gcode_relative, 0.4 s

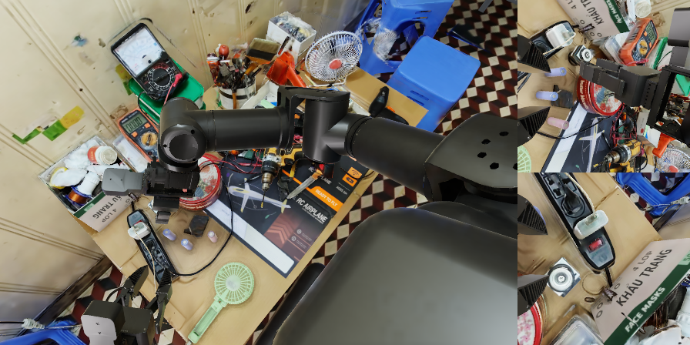R 492 -2 94, 26 24 -93, 65 -76 -1, 43. L 367 112 178, 41 -70 -58, -87 -50 0, 38. Camera 160 28 856, 24 -31 -92, -80 -60 0

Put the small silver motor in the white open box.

T1 G91 G1 X19.9 Y-0.9 Z-2.6 A-2.7 B3.9 C-0.9 S44.0
T2 G91 G1 X0.0 Y0.0 Z0.0 A0.0 B0.0 C0.0 S38.0
